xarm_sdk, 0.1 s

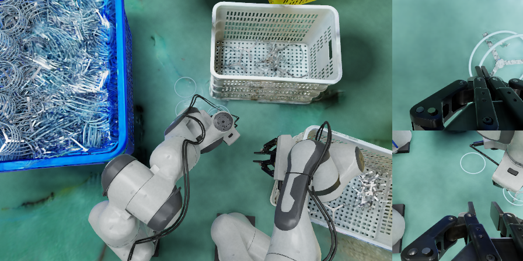R 290 -243 314, 6 64 -76, 100 -8 1, 27. L 452 -102 53, 17 2 -99, 99 1 17, 3. Camera 162 -52 1317, 21 4 -98, 7 -100 -2
right.set_servo_cartesian([290.3, -243.0, 313.5, 179.5, -40.2, 85.6])
right.set_gripper_position(258)
left.set_servo_cartesian([452.3, -102.2, 53.1, 170.5, -0.9, 90.7])
left.set_gripper_position(29)

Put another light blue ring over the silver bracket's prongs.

right.set_servo_cartesian([290.3, -243.0, 313.5, 179.6, -40.2, 85.6])
right.set_gripper_position(254)
left.set_servo_cartesian([450.3, -104.4, 38.5, 176.0, -0.1, 90.0])
left.set_gripper_position(1)
